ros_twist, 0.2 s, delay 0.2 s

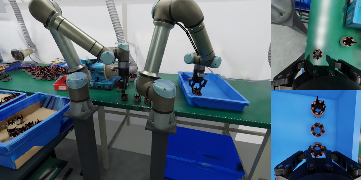R 462 -472 33, 0 0 -100, -13 99 0, 50. L 229 40 73, 0 0 -100, 99 12 0, 67. Camera -747 -286 519, 89 22 -40, 24 -97 0

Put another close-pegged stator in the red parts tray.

right_twist: {linear: {x: -0.002, y: -0.001, z: 0.013}, angular: {x: 0.00, y: 0.00, z: 0.00}}
right_gripper: {position: 0.062}
left_twist: {linear: {x: 0.000, y: -0.001, z: -0.091}, angular: {x: 0.00, y: 0.00, z: 0.00}}
left_gripper: {position: 0.067}
